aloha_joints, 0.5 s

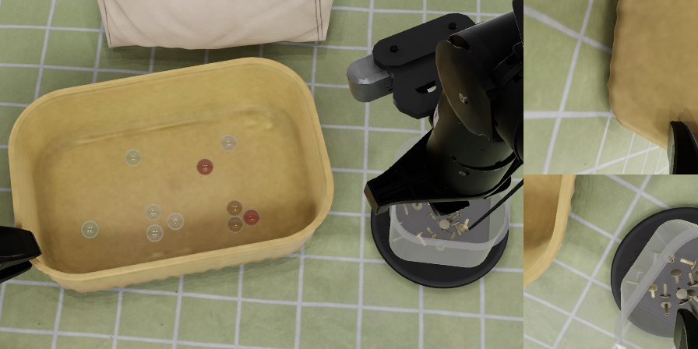R joints 25 112 -81 0 61 -2, 351 -135 78, 6 4 -100, 44 -90 -1, 7. L joints 8 102 -35 -83 52 52, 299 186 65, 40 -71 -58, 28 -50 82, 13. Camera 14 -15 865, 40 2 -91, 4 -100 -1
[0.145, 1.782, -0.613, -1.448, 0.911, 0.916, 0.13, 0.440, 1.953, -1.414, -0.001, 1.059, -0.037, 0.07]

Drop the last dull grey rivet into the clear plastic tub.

[0.145, 1.782, -0.613, -1.448, 0.910, 0.916, 0.28, 0.438, 1.977, -1.389, -0.018, 1.003, -0.017, 0.20]
